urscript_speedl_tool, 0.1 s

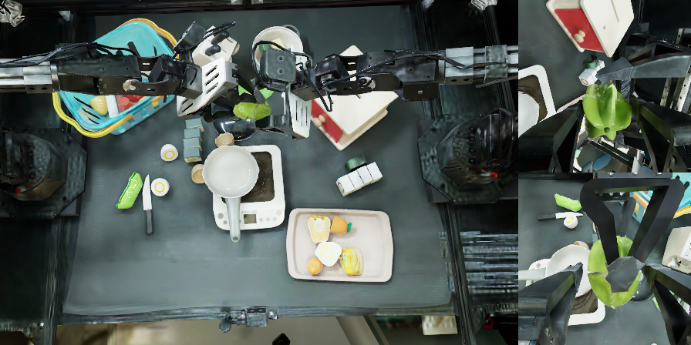R -15 704 310, -81 59 2, 1 -2 100, 61. L -18 701 311, 79 61 7, 61 -79 6, 45. Camera 935, 0 97 26, 100 0 0

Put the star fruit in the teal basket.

speedl(in_tool([0.005, 0.001, -0.132, 0.00, 0.00, 0.00]), a=5) # right
rq_move(1) # right
speedl(in_tool([0.004, -0.006, -0.026, 0.00, 0.00, 0.00]), a=5) # left
rq_move(255) # left
